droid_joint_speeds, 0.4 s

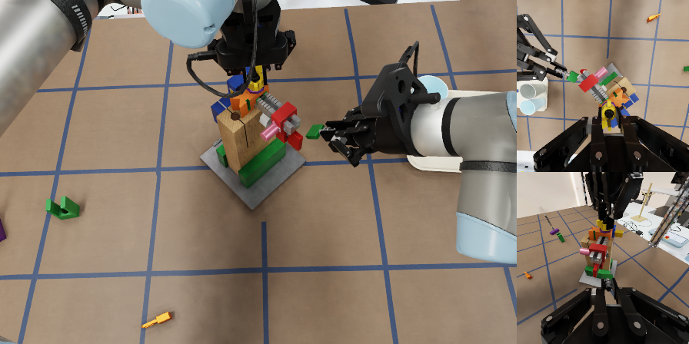R joints 82 -92 130 208 -47 304, 507 -128 227, 39 63 -66, 84 -54 -1, 17. L joints -111 -116 -67 -86 90 155, 587 -2 280, -1 -2 -100, -7 100 -2, 28. Camera 170 -22 809, 41 3 -91, -2 -100 -4

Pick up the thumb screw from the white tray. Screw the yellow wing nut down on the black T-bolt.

[0.00, 0.00, 0.00, 0.00, 0.00, 0.00, 0.99, 0.00, -0.01, 0.00, 0.00, -0.02, 1.78, 1.00]
